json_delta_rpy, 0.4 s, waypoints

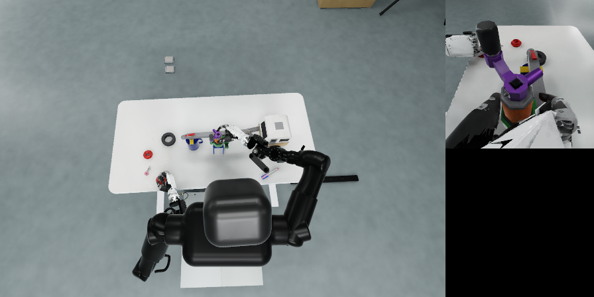R 443 37 200, -4 87 -50, 100 5 1, 51, tips -17 110 201, -16 176 213, -29 117 165, -49 121 160, -70 124 156. L 257 354 49, 34 80 -50, 92 -39 0, 34, tips 18 104 207, 21 168 209, 30 114 158, 51 119 153, 72 125 149. Camera 2 26 1207, 35 -1 -94, 0 -100 1

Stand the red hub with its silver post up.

{"right": {"position": {"x": -1.1, "y": -0.2, "z": -1.9}, "rotation": {"roll": -0.2, "pitch": 0.3, "yaw": 0.0}, "grip": 0.59, "thumb": {"thumb_x": 0.0, "thumb_y": -0.1, "thumb_z": 0.0}}, "left": {"position": {"x": 0.4, "y": -0.1, "z": -11.9}, "rotation": {"roll": -0.1, "pitch": 0.0, "yaw": 0.1}, "grip": 0.32, "thumb": {"thumb_x": -0.3, "thumb_y": 0.1, "thumb_z": 0.0}, "index": {"index_x": 0.0, "index_y": -0.4, "index_z": 0.0}, "middle": {"middle_x": -0.1, "middle_y": 0.0, "middle_z": -0.2}}}
